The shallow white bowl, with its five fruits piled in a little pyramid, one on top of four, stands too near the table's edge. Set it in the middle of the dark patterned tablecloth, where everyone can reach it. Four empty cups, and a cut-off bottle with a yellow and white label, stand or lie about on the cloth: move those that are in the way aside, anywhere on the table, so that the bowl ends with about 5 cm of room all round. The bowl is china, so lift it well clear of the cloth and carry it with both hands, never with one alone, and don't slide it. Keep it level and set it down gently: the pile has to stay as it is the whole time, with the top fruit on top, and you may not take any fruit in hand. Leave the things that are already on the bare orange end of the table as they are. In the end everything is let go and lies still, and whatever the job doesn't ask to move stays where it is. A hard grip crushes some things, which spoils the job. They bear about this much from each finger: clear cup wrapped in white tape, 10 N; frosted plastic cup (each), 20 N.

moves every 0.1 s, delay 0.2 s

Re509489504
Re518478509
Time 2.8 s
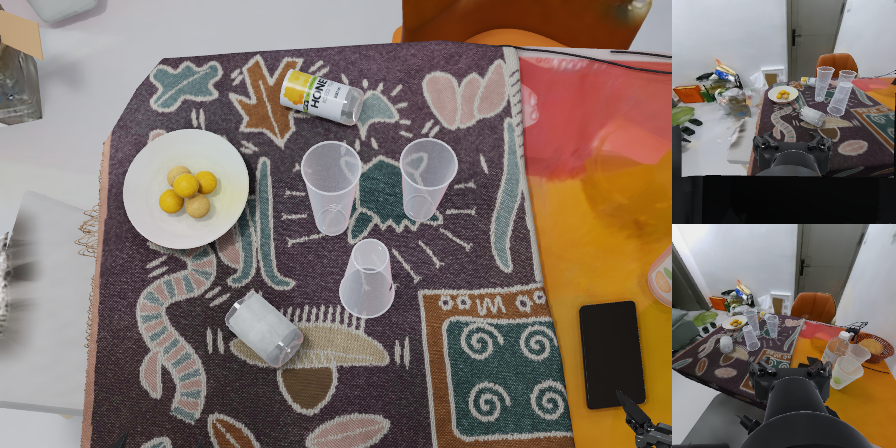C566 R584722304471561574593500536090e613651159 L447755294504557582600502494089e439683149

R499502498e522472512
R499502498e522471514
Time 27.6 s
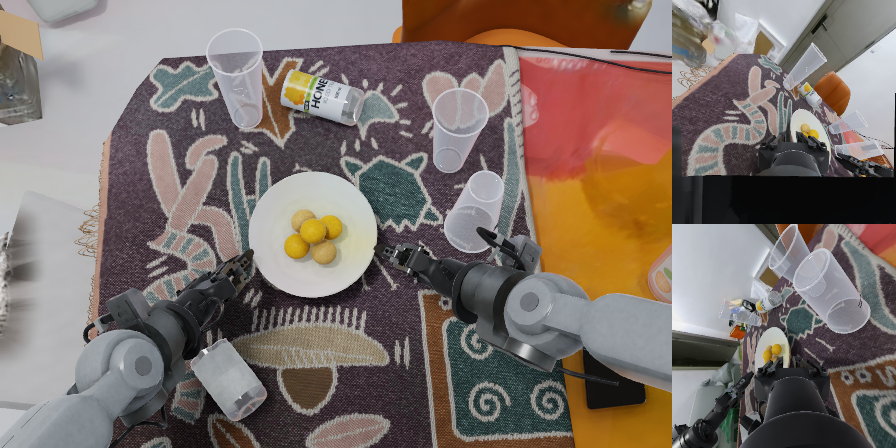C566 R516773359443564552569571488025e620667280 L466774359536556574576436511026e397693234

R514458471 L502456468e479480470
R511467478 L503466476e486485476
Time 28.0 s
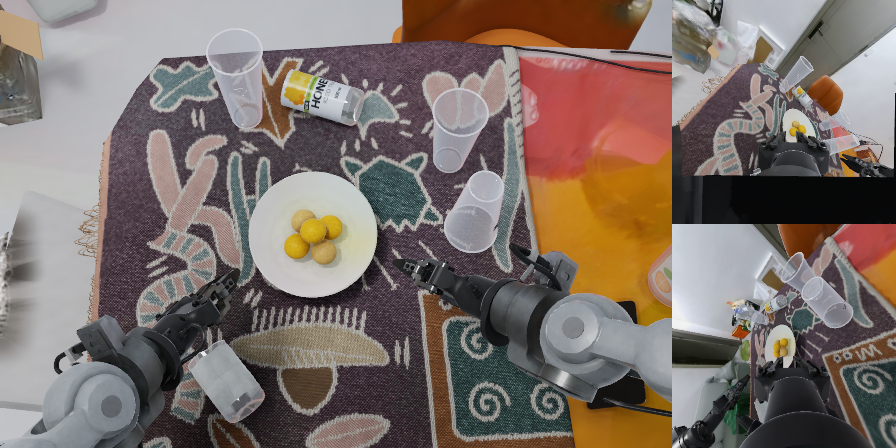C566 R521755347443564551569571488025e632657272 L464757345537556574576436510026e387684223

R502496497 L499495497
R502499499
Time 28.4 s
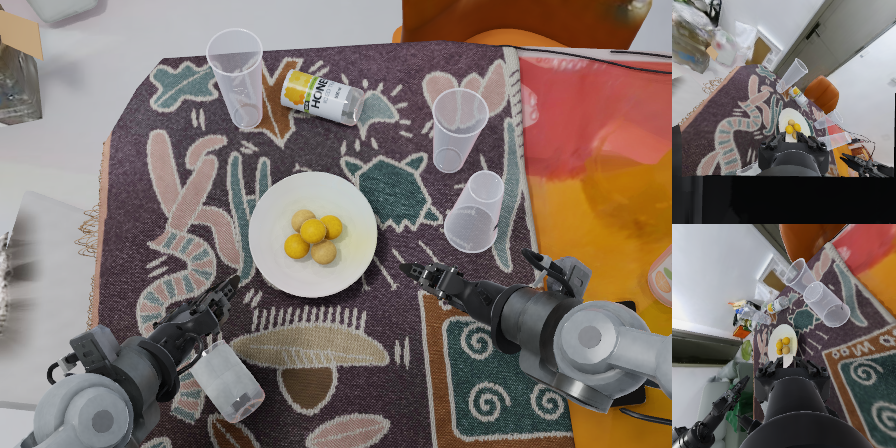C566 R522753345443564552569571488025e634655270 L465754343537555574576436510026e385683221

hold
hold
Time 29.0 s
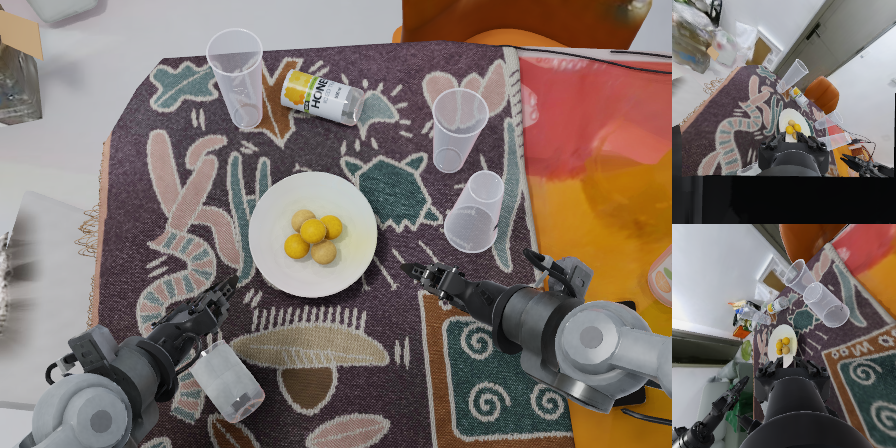C566 R522753345443564552569571488025e634655269 L464754343537555574576436510026e385682220

hold
hold
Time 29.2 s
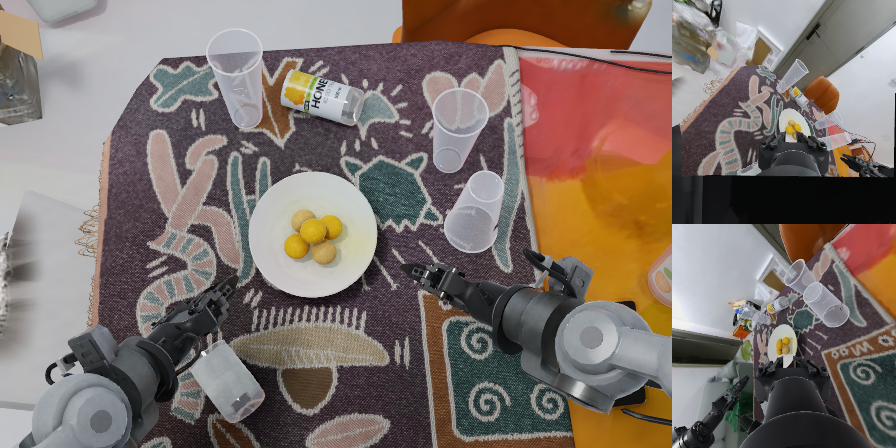C566 R522753345443564552569571488025e634655269 L464754343537555574576436510026e385682220

hold
hold
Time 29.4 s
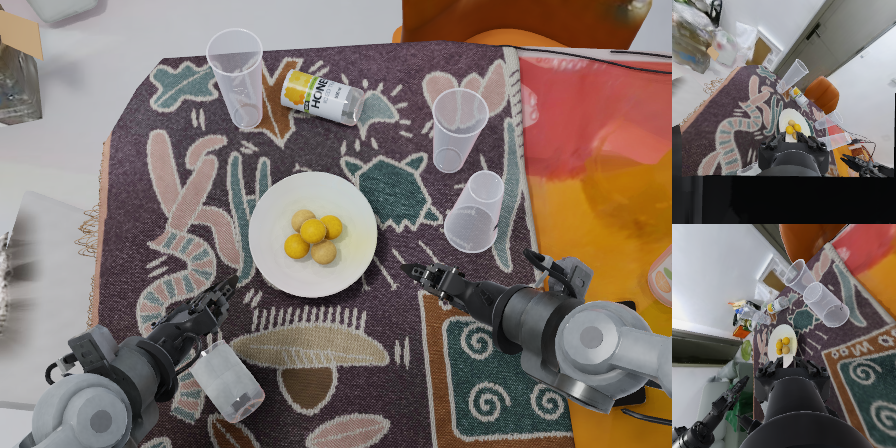C566 R522753345443564552569571488025e634655269 L464754343537555574576436510026e385682220

hold
hold
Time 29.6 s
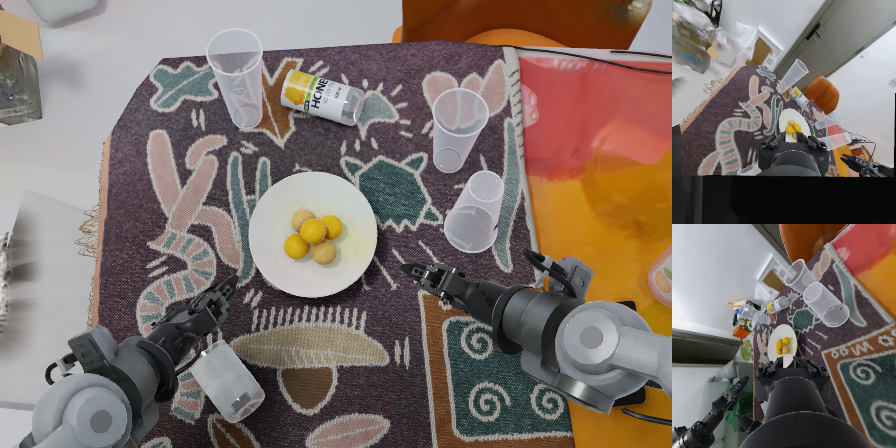C566 R522753345443564552569571488025e634655269 L464754343537555574576436510026e385682220

hold
hold
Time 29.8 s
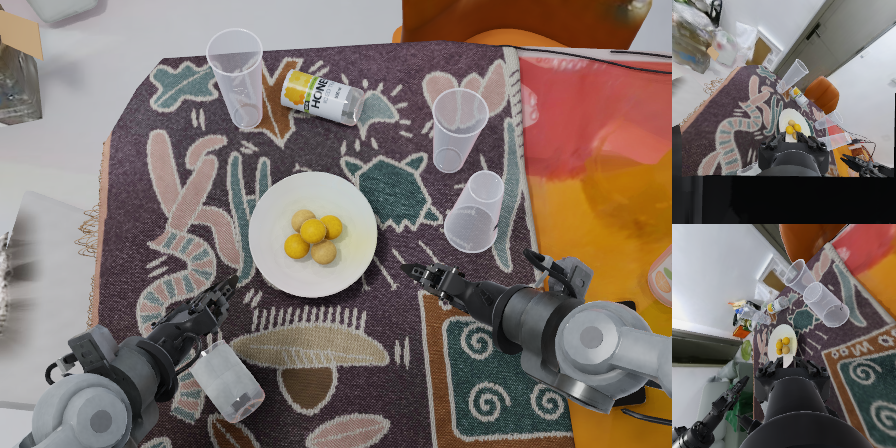C566 R522753345443564552569571488025e634655269 L464754343537555574576436510026e385682220

done
